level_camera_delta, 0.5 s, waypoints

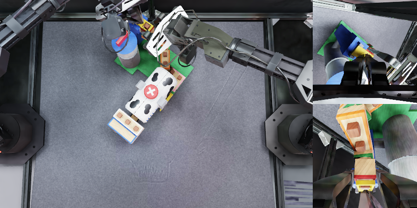R -25 702 317, -51 77 38, -61 -1 -79, 31. L -45 672 330, 49 86 -11, 87 -47 15, 0. Camera 844, 0 99 12, 100 0 0

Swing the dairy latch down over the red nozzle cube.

R499498501501500501469 L501456494499502498500
